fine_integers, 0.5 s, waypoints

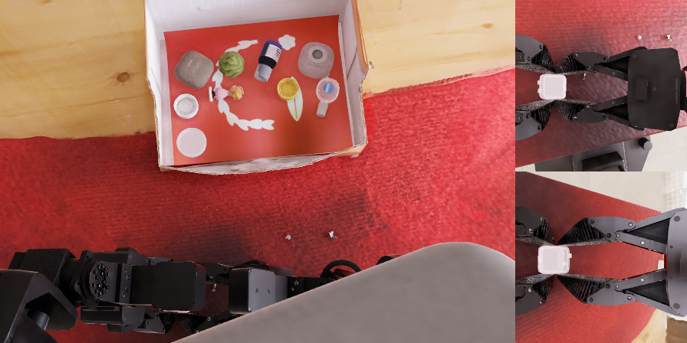R 215 118 11, 12 80 -58, 99 -14 0, 35. L 216 127 37, -5 -34 -94, -99 15 0, 34. Camera 152 21 907, 25 -3 -97, -11 -99 0
21497,11763,1134,-17860,-15498,-9210,3493,21634,12738,3689,18629,-21638,3307,3414

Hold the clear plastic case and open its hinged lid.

21489,11721,1037,-17869,-15525,-9210,3048,21956,14984,3274,17193,-20076,5286,4607
